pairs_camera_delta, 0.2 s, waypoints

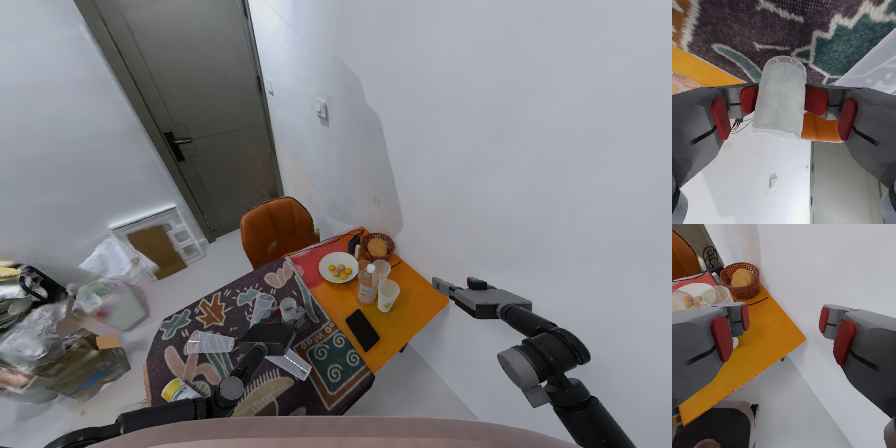R 419 209 822, 2 -2 100, 100 1 -2, 106. L -190 350 929, 12 -6 99, -99 -1 12, 35. Base. Camera 958, 0 -73 -68

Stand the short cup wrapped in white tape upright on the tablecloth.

R: position x=+0 y=+0 z=+0 rotation rx=+0.0 ry=+0.0 rz=+0.0 | L: position x=+0 y=-3 z=+0 rotation rx=+2.2 ry=+0.4 rz=+4.3 grip=-33 | base forward=+0 left=+0 turn_left=+0.0
